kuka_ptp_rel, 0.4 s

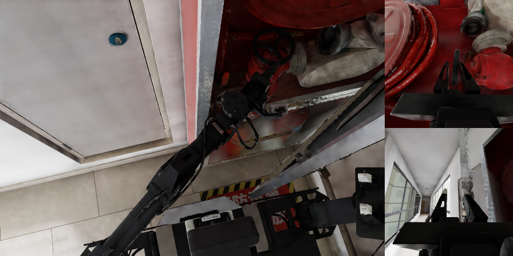R joints 85 48 -33 -70 -11 -12, 39 -195 447, 23 57 79, 92 -39 0, 31. L joints -56 157 -139 -30 0 89, 392 -261 170, 55 -81 18, 10 -14 -98, 22. Camera 51 46 862, 31 -7 -95, -23 -97 0

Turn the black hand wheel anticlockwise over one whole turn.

R: GRIP(32.3)
L: PTP_REL {A1 0.98, A2 -3.32, A3 8.24, A4 -4.88, A5 -0.98, A6 -0.19}
L: GRIP(20.7)
